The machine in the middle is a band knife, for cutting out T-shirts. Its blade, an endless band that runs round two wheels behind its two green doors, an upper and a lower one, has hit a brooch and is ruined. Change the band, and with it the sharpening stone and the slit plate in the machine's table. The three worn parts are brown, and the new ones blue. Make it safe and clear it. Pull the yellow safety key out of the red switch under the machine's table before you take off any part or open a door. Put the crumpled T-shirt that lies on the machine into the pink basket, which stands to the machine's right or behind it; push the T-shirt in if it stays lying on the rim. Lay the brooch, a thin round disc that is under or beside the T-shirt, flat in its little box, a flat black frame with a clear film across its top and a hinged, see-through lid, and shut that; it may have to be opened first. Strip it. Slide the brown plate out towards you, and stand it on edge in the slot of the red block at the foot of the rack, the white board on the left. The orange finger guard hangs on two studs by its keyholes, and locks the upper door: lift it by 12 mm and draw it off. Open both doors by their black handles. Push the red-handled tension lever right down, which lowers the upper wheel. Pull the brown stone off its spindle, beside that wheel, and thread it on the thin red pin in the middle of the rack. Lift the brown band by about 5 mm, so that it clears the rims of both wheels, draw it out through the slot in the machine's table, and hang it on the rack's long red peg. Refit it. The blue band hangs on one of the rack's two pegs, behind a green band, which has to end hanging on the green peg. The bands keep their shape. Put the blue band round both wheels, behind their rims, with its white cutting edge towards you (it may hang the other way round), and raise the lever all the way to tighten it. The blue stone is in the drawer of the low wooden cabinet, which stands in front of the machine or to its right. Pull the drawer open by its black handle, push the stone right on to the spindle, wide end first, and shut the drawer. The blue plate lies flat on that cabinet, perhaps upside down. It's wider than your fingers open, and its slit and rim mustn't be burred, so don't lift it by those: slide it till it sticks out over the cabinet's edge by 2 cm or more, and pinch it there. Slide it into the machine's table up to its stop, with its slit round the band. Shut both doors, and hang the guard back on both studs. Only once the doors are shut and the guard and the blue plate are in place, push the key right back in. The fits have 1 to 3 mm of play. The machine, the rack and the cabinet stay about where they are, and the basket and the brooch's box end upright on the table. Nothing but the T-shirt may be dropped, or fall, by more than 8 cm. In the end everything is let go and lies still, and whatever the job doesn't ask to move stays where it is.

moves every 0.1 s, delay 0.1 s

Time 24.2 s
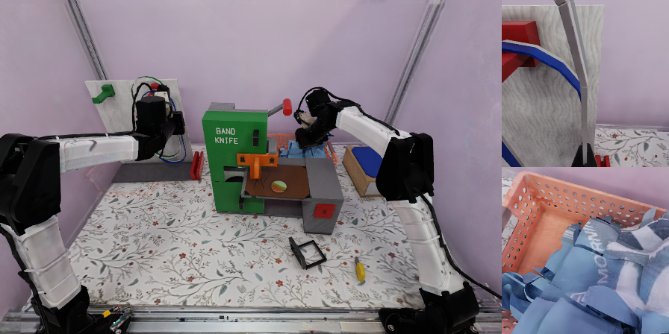C540 R541629435478581555592499538039 L433593434494518598600500506002

R500519496496500498490 L501509501
R501519495495500498490 L501508501
R501519495495500498490 L500506500
R501519495495500498490 L500503499
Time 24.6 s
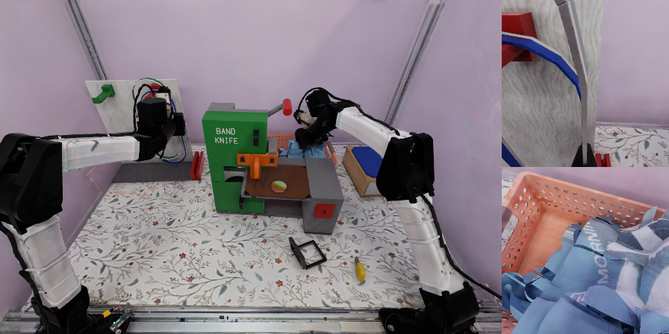C540 R541629435478580555592499538039 L433595435494519598600501506002

R501519495495500498490
R501519495495500498490
R501519495495500498490
R501519495495500498490
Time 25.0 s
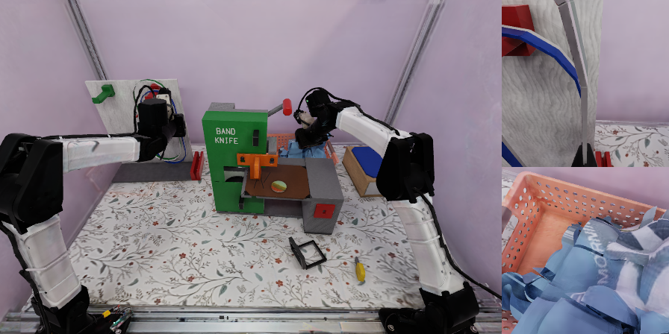C540 R541629435478580555592499538039 L433596434494520598600501506002

R501519495495500498490
R501519495495500498490
R501519495495500498490 L500498500
R501519495495500498490
R501519495495500498490 L500498500
R501519495495500498490 L500498500
R501519495495500498536
R501519495495500498536
R501519495495500498534 L500498500
R500513497497501499505
R499505499
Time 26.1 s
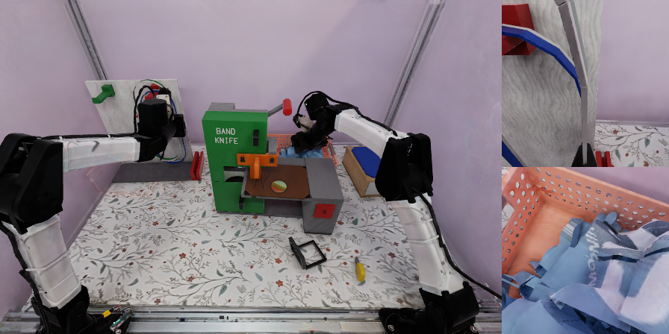C540 R542633434479583552592499539072 L433596434494520598600501506002

R499503499
R500502500
R501488499
R501474497502501501500
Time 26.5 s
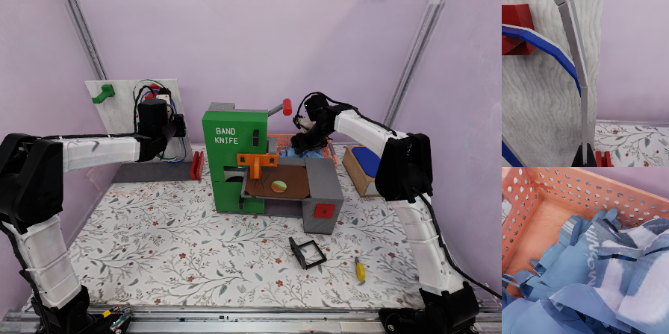C540 R542634434479583552592499539073 L433596434494520598600501506002

R501458495503501501500
R501444495504501502500
R501432496506501503500
R500423499510501504500
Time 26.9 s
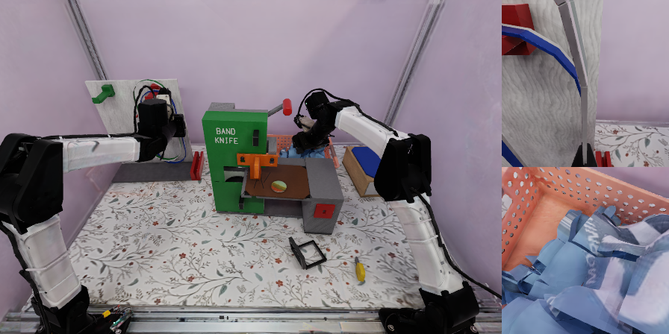C540 R543631431481586548592499539073 L433596434494520598600501506002

R499433501511500504500
R498445503511500504500
R498457505511500504500
R497463507511500504500
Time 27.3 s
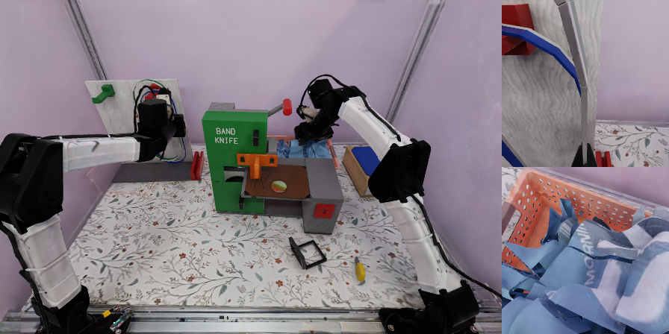C540 R544622430481586547593499538074 L433596434494520598600501506002

R496461509512500504500
R495455511514500505500
R495452512515500505500
R496459511513500505500
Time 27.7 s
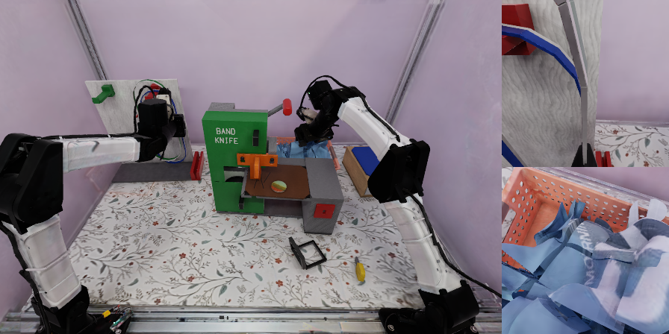C540 R544622429482586547593499538074 L433596434494520598600501506002

R497466508511500504500
R498469506509500503500
R498475504507500503500
R500488502503500501500
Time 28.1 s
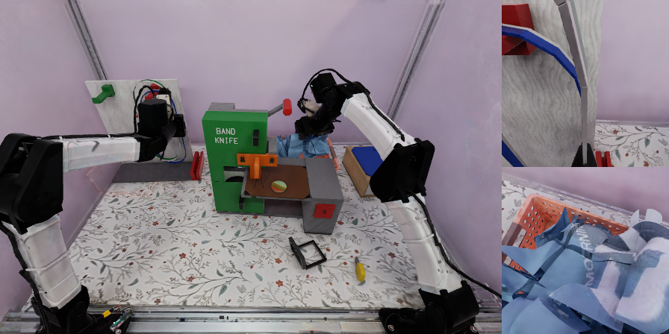C540 R543614432479581554593499538074 L433596434494520598600501506002

R500503500
R500511499
R500514498496500499500
R501518498495500498500
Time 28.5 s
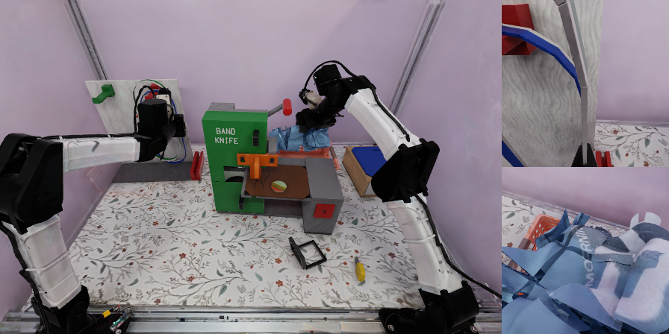C540 R543609433477578559593499538074 L433596434494520598600501506002

R501518498495500498500
R501518499495500498500
R501517500496500499500
R500514501497500499500
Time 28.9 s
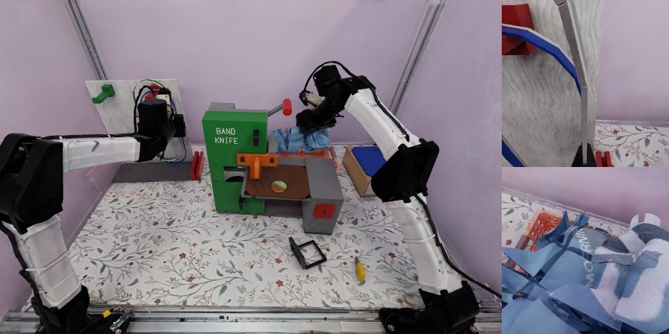C540 R543609432478579557593499538074 L433596434494520598600501506002

R500507501
R499502501
hold
hold
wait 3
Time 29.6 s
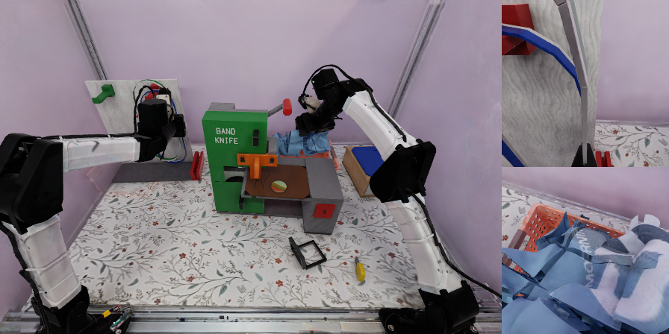C540 R543613432479581555593499538074 L433596434494520598600501506002

hold
hold
hold
hold
